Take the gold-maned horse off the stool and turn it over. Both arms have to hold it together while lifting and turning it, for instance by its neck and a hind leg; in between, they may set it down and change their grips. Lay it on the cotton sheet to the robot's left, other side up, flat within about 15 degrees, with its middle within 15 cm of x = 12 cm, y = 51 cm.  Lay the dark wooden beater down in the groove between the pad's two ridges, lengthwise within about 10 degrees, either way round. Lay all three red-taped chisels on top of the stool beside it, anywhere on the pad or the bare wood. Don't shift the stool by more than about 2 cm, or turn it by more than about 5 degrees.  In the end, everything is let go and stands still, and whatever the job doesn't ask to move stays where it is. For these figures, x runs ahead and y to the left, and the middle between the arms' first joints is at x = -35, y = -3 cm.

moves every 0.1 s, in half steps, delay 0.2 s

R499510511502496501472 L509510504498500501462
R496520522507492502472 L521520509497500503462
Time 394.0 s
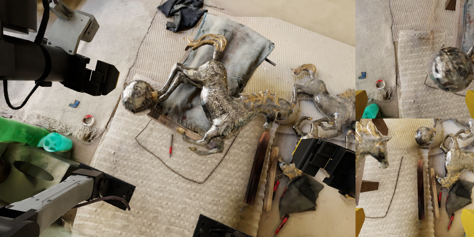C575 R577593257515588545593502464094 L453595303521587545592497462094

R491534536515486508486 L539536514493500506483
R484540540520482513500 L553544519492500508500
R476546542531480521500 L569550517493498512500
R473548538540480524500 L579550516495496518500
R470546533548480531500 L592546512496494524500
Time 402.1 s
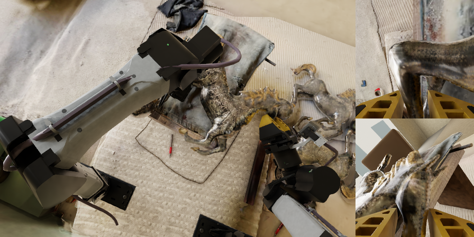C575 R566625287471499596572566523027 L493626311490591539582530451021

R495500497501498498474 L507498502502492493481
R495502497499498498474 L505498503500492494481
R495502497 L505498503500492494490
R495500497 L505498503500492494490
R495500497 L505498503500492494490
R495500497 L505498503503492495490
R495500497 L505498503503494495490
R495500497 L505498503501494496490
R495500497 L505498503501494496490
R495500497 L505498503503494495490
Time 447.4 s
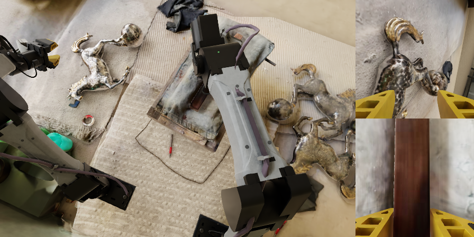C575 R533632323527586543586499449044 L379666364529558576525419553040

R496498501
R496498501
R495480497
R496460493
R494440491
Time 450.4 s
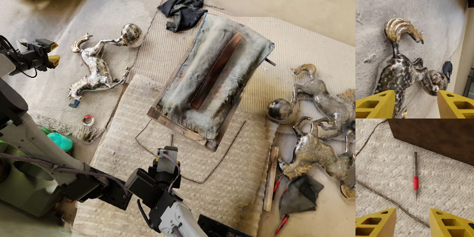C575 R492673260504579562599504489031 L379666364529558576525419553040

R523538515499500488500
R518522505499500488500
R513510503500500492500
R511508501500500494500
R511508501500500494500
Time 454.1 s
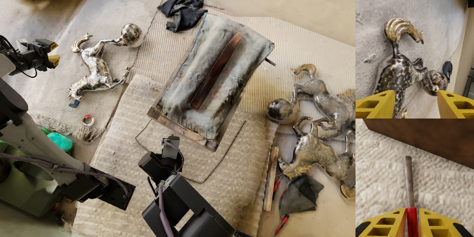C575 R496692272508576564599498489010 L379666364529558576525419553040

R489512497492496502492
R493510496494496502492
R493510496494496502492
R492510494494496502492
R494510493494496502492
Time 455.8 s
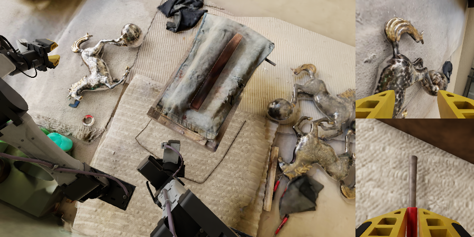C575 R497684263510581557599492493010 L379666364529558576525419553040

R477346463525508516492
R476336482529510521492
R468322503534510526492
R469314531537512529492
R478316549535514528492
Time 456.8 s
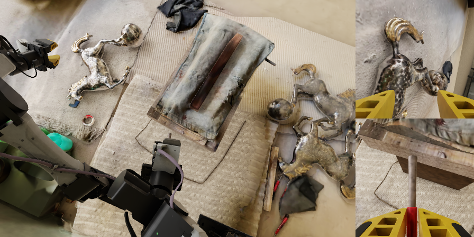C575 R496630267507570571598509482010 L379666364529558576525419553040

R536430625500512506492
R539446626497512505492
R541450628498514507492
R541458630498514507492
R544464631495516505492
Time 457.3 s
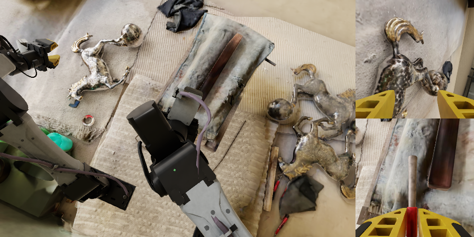C575 R507620294516573567594511467010 L379666364529558576525419553040

R544476625495518505492
R543484621497518505492
R536498602499516504492
R532510589501514504492
R517518555503508503492
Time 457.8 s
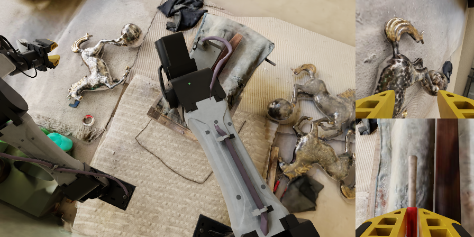C575 R518623320524579557588507452010 L379666364529558576525419553040

R506522531507504502492
R498508515509500504492
R499510502
R501506496
R502502493
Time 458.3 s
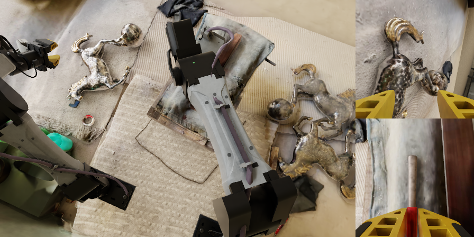C575 R520629327525578557586509449010 L379666364529558576525419553040

R503504489
R503502489
R503502489
R503502489
R501502489
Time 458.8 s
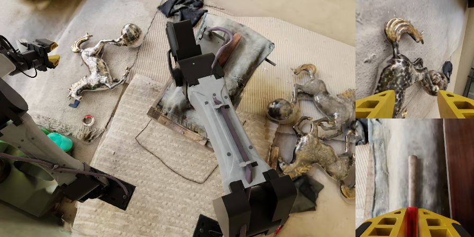C575 R520629328525578558586510449010 L379666364529558576525419553040

R502502491
R502502491
R502502491
R500502494
R500502494
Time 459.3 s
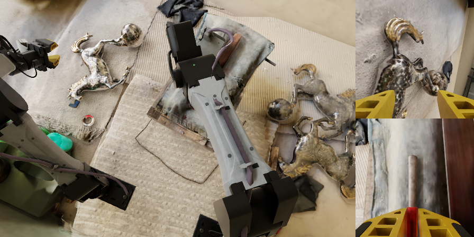C575 R520629327525578558586510449010 L379666364529558576525419553040

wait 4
R499500504
R498498509502500501492
R498498509502500501514
R498498507502500499511
R498500507502500499508
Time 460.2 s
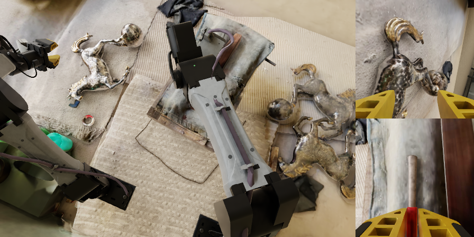C575 R521629327525578558586510449011 L379666364529558576525419553040

R504498507
R504498507
R504498507
R500480500
R498462494
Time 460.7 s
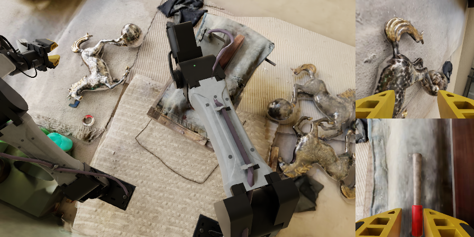C575 R520629327524578557586511450020 L379666364529558576525419553040

R495440491
R493420489506502498500
R506402478511502501500
R518388468516504504500
R546404440514502506500
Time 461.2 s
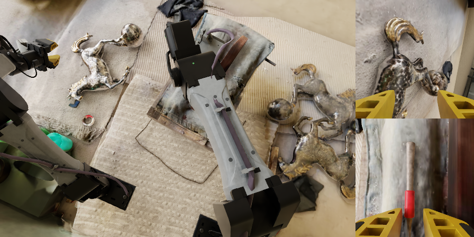C575 R520628322525583551587504450020 L379666364529558576525419553040

R574426420511502509500
R593464408503502510505
R594490412500498508505
R587512414498494507500
R583518417498492507500
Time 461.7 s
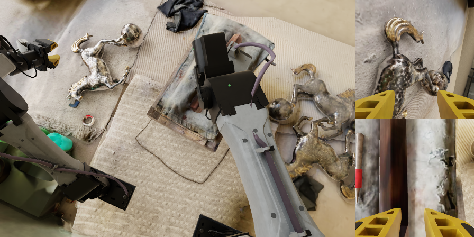C575 R537622302524585546584505447024 L379666364529558576525419553040

R580522420500490506500
R580524422502490506500
R579528425501488504500
R578532427501486502500
R576538430502486501500
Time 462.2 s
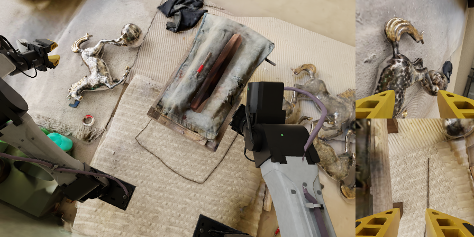C575 R557634280520591537584504445024 L379666364529558576525419553040

R576542430504484499500
R577544431503484497500
R577546433503482497500
R576552438503482495500
R576554438505482495500
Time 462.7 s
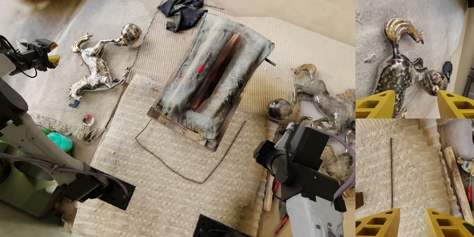C575 R575650259518593531583503445024 L379666364529558576525419553040

R574558438504480493500
R577564440504480493500
R573576441503480495500
R569584440501480498500
R558582453503480497500
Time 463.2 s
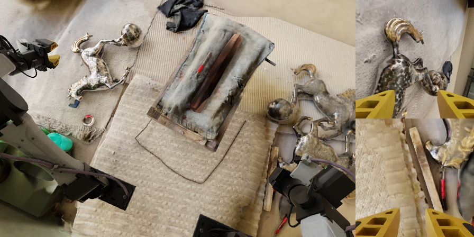C575 R593669239518594530584502445024 L379666364529558576525419553040

R551576465505482495500
R534560487507484494500
R520546499505486496500
R515522510507490496500
R516504514507492494500
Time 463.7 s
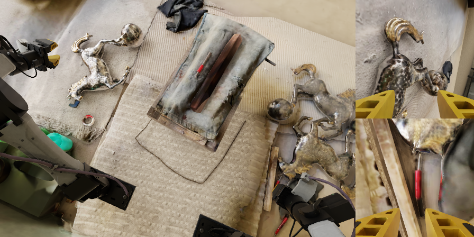C575 R598684231515594530587502450024 L379666364529558576525419553040

R519492516507496494500
R521492517507498494500
R521490517507498494500
R521490515507498494500
R520492513505498495500
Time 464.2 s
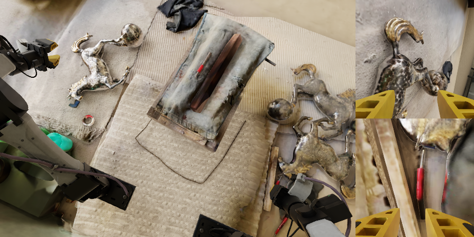C575 R598686231515594531588503452024 L379666364529558576525419553040

R518492512505498495500
R517492510
R517492508
R514494505
R507498502
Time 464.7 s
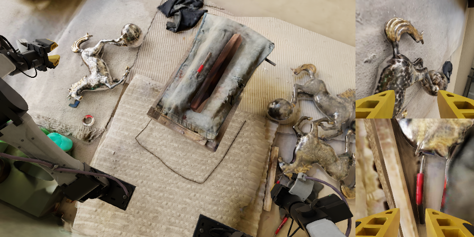C575 R599685233516593534588502453024 L379666364529558576525419553040

hold
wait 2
R508512506
R514524513498498501500
R521540523499496502500
R527548530499494502500
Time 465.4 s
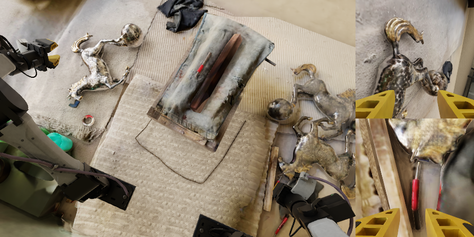C575 R602686234517592534588501453024 L379666364529558576525419553040

R515552523499494502500
R499554513
R489544505
R486536504
R484526502
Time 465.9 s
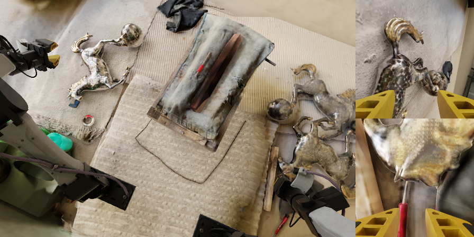C575 R607696237517592535589501454024 L379666364529558576525419553040

R477526498497496505500
R474524495495498505500
R470524489492498508500
R470522488490498509500
R472518487491498506500
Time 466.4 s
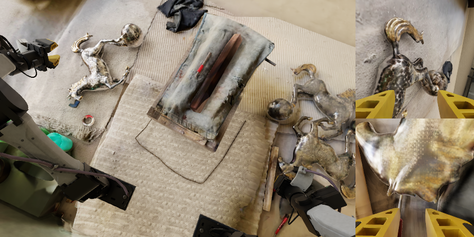C575 R608698239519591538589501455024 L379666364529558576525419553040

R472518487491498506500
R472518487490498509500
R472518487492498508500
R476516488491500506500
R476516488493500506500
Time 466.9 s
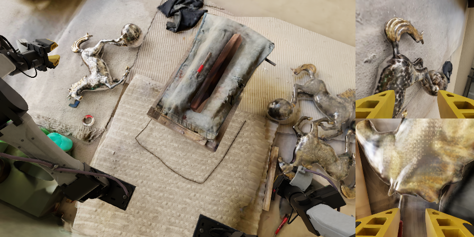C575 R608698239519591538589500455024 L379666364529558576525419553040

R476514488493500506500
R474516486492500508500
R474516486492500508500
R476514488493500506500
R476514488493500506500
R475516486494500508500
R485500490495500505494
R497486497499500502494
R492482494497500503500
R487478491494500502500
R489480491
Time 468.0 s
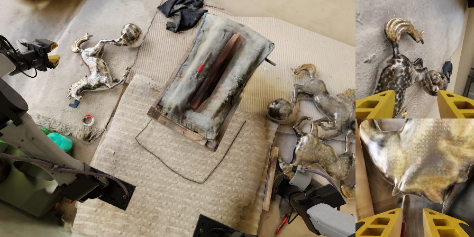C575 R607698239516592537590502455019 L379666364529558576525419553040

R490482492498500499500
R491484496
R493484498
R496486499
R494486500
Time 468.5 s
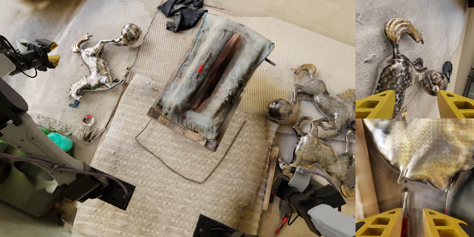C575 R605697237514593534589503455019 L379666364529558576525419553040

R496486499
R494486500
R498488501
R502490501
R504492501
R502496501
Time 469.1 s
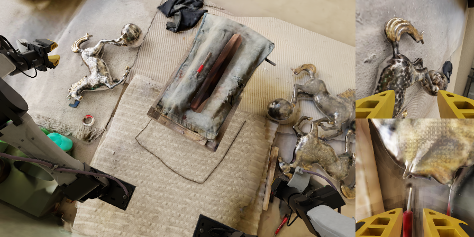C575 R604696237514593534589503455019 L379666364529558576525419553040

hold
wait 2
R495500495
R488500493
R488502493
R495502495
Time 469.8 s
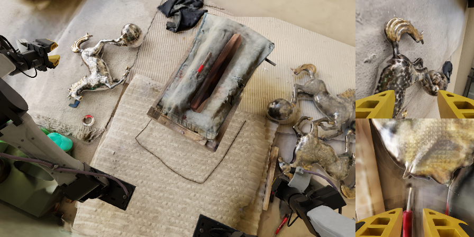C575 R603696236514593534589503455019 L379666364529558576525419553040

R497508497
R499516496
R497522497
R495528495
R490530492
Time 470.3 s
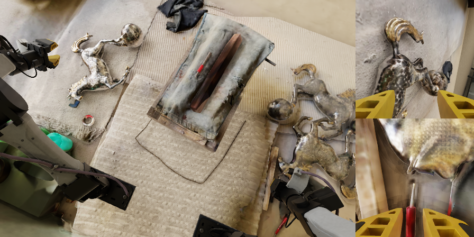C575 R604695237517592535590501456019 L379666364529558576525419553040

R490530492497502505500
R485528492496502507500
R483528490496500509500
R480526489496500509500
R481526491496500509500
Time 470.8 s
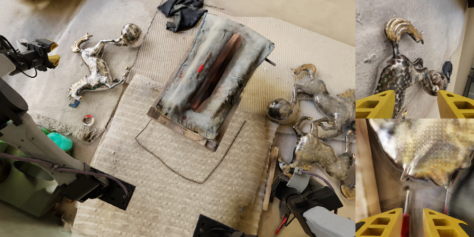C575 R605696237519591536590499456019 L379666364529558576525419553040

R480526489496502509500
R480526489496502509500
R478524489494500510500
R478524489494500510500
R490508494496500509500
R500490500499498511500
R500490500499498519500
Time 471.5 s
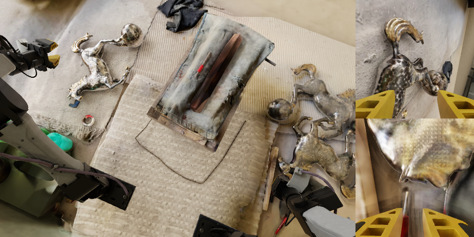C575 R605697237519591536590499456019 L379666364529558576525419553040

R500488500501496525500
R501492502504496530500
R505494505506496531500
R510502508509496526500
R512506507509498525500
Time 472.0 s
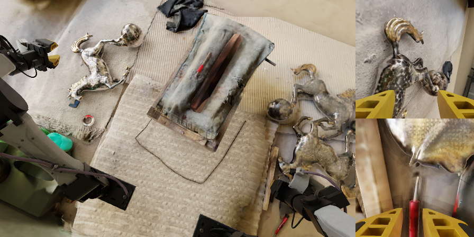C575 R601697235497595531589517457018 L379666364529558576525419553040

R512508507509498516500
R515508508509498510500
R513506509507500504500
R512502507507500502500
R510502508507500502500
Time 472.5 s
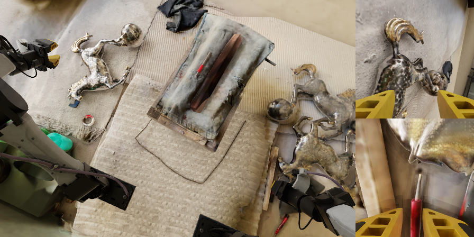C575 R601698235486594532587527458018 L379666364529558576525419553040

R510502508507502502500
R510502508505502503500
R510500506
R507498504
R507498502
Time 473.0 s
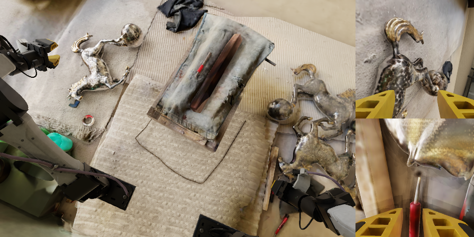C575 R601699235484593534586529459018 L379666364529558576525419553040

hold
hold
hold
hold
hold
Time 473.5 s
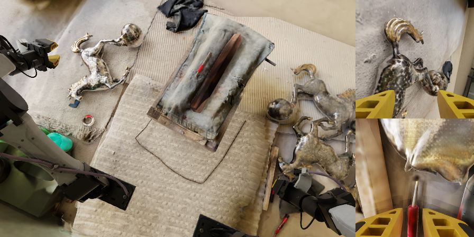C575 R602698236485593535586530459018 L379666364529558576525419553040

hold
R499506498
R501510498
R501510498496500493500
R505508496494500485500
R503508495490500480500
R491508488484500479500
R490508486482500478500
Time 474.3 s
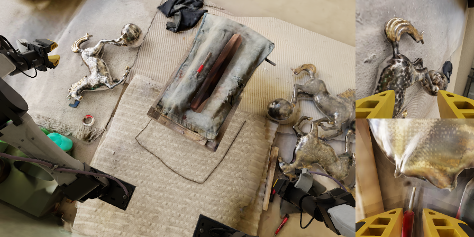C575 R604700236490593535588525458018 L379666364529558576525419553040

R491508484480500479500
R491508482481502482500
R493508481482502486500
R493508481485502490500
R493508481486502494500
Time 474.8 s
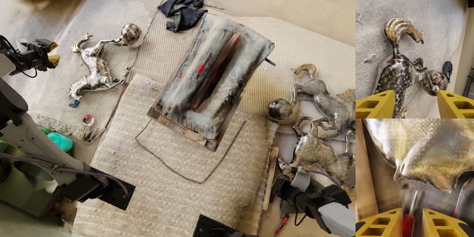C575 R605700236501595531590512459018 L379666364529558576525419553040

R491508482486502495500
R491506482486502495500
R491508482486502495500
R491508482487502497500
R490508480489502497500
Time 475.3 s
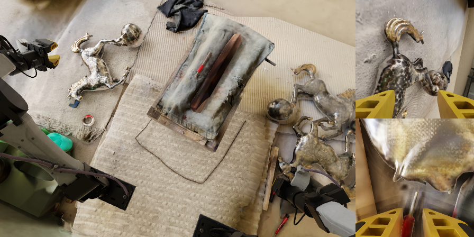C575 R605700237503595530590511458018 L379666364529558576525419553040

R491506482489502497500
R494502485491502496500
R495496491493502498500
R494498485491502496500
R490500480488502495500
R490500480489502497500
R490502480489502497500
R491502482489502497500
R491502482489502497500
R491502482489502497500
R491502482489502497500
R491502484489502497500
R493500489493502498500
R492500492
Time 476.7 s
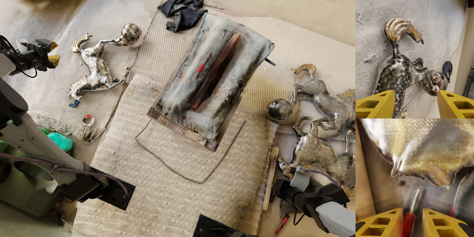C575 R605700235504596527590508458018 L379666364529558576525419553040

R492500492
R493500496
R496500499
R496500501
R496500501
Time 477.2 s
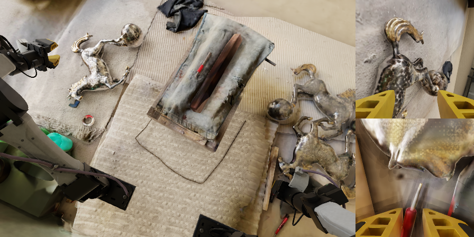C575 R604700234505597525590506457018 L379666364529558576525419553040

R496500501
R496500501
R497500503
R497500503
R497500503
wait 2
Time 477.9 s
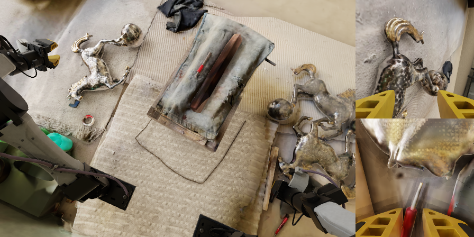C575 R604700234506597524590506457018 L379666364529558576525419553040

R498500501501500502483
R498500501501500502483
R501500502502500501491
R501498504502500499492
R501498504502500499492
hold
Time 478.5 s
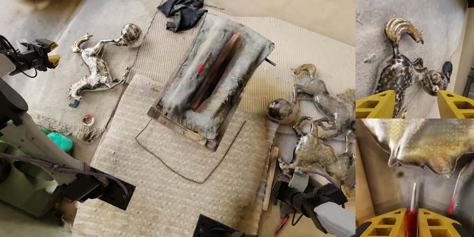C575 R604700233506597524590506457010 L379666364529558576525419553040

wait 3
R501478502
R500458500
R508420506
R516392512505498495492
R512368530506500490492
R513354548508500485492
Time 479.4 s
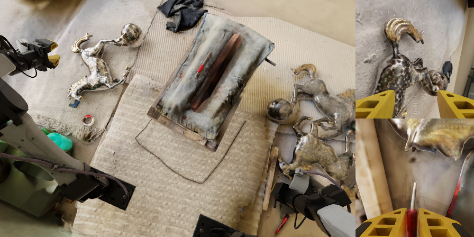C575 R599689231499598521590510457010 L379666364529558576525419553040

R507352573506502484492
R498358583500506485492
R482372594494510487492
R475380598488514487492
R468388604488518485492
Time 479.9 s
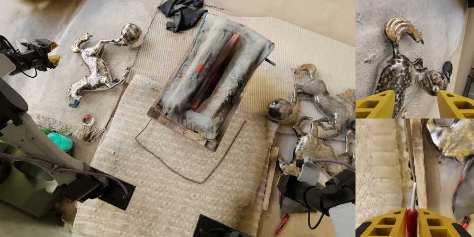C575 R590666243497598518591510461010 L379666364529558576525419553040

R465394609489522482492
R460402612491524484492
R456412613492524486492
R453422616494524487492
R448426620498524486492
